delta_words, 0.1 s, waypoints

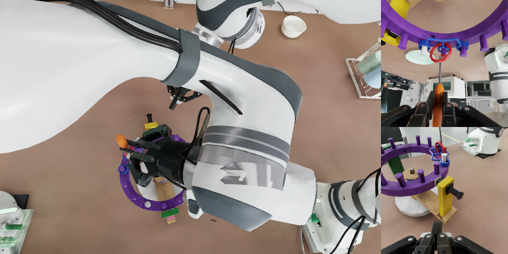R 3 552 305, -41 66 -63, -84 -1 54, 3. L -94 436 129, -80 51 32, -35 5 -94, 16. Camera 706, 10 92 39, 99 -10 0

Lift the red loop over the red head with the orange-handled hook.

R near 1 tipaway 0 close 1 L right 5 down 15 near 4 tipnear 2 tipleft 1 close 15
